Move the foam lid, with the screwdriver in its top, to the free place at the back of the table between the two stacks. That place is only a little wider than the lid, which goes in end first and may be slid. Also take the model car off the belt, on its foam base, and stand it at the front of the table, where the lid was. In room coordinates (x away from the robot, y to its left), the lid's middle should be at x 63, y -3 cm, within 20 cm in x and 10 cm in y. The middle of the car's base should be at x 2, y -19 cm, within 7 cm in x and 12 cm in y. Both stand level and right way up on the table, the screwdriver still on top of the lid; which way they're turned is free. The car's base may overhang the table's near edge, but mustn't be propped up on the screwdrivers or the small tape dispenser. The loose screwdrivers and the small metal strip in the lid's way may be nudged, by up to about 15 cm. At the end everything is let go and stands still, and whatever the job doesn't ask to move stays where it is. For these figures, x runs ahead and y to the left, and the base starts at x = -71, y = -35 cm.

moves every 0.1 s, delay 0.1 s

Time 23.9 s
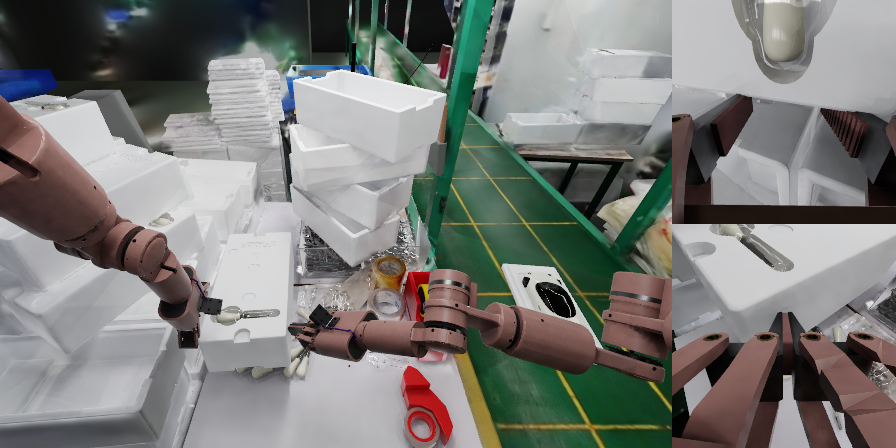C537 R475645348432558545554499584000e598602309 L429645352484591537502538407062e438508296 E500537

R496506508500501501500 L498509509
R497507509 L499509510
R497505506 L499507507
R497504507500501502500 L499506507
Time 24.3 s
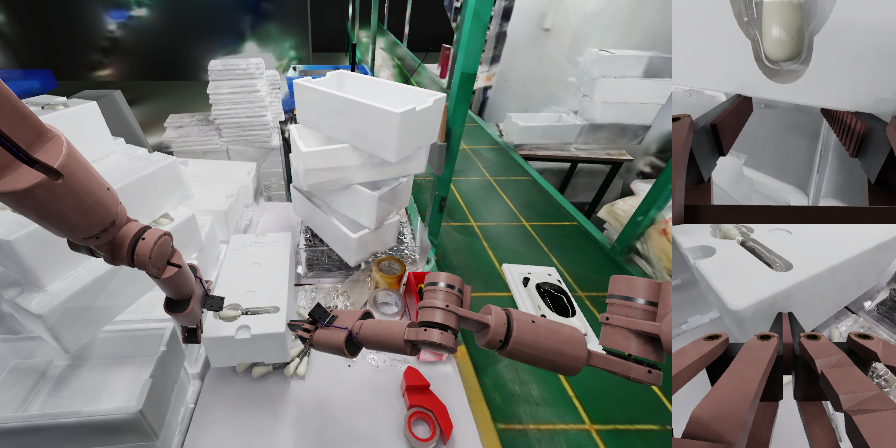C537 R474648352432557546556499583000e597603308 L428649356484592536501537407062e437511300 E500537

R496504509 L499507511499501499500
R496505509501501501500 L499508511
R496505510 L499508511
R496506509500501501500 L499507511
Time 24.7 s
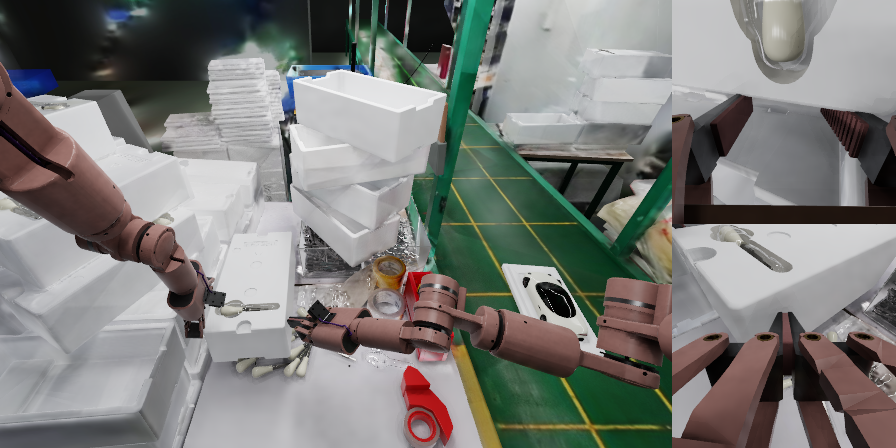C537 R473651357432555548557499582000e596603307 L427651361485592536501536407062e434514305 E500537

R496505510500502501500 L499507511499501500500
R496505509501501501500 L500508511
R497503506 L500506507
R497503507500501501500 L500505508
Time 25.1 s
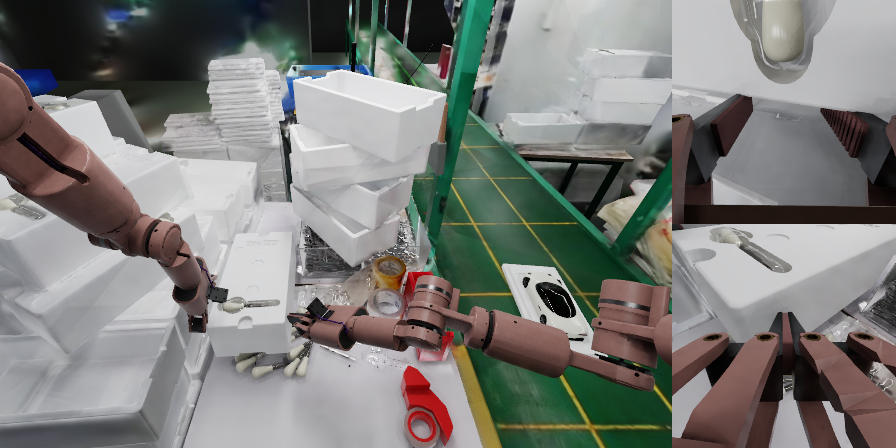C537 R473654361432554550559499581000e594603307 L426654366485592535500536407062e433518308 E500537

R496503510500502502500 L500505512499500500500
R497503511 L499505512
R497503511501501501500 L500505512499500500500
R497503512501502501500 L500505512
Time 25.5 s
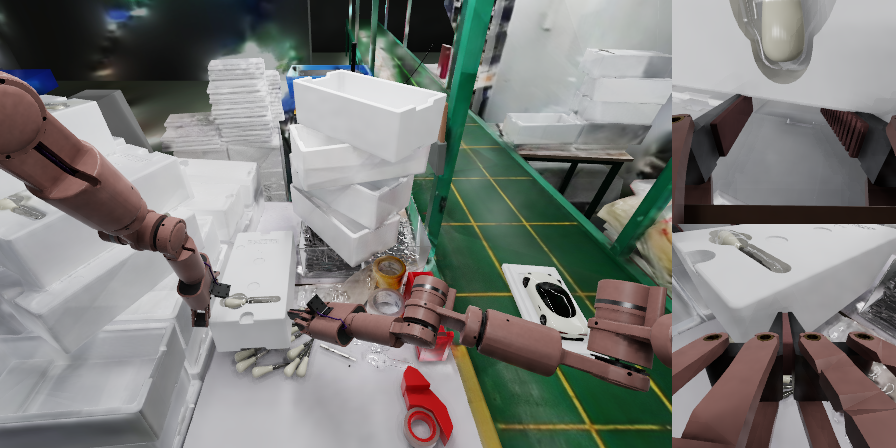C537 R472655366433553551561500580000e592603307 L425656371485593534499534406062e432521311 E500537

R496503510501501502500 L500506512499501499500
R496503510501501502500 L500506512
R497502508 L500504509
R497501508500501501500 L500503509499500500500
